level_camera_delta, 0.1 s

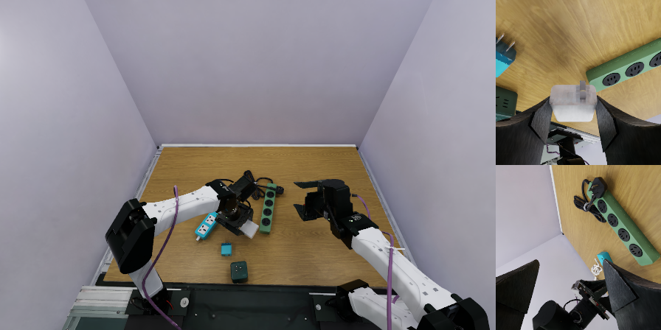R 163 637 433, -22 54 81, 1 84 -55, 83. L -34 740 365, 10 98 19, 55 -21 81, 53. Camera 828, -2 74 67, 100 3 0

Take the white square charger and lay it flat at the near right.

R478493514504505500500 L521460541528485482487
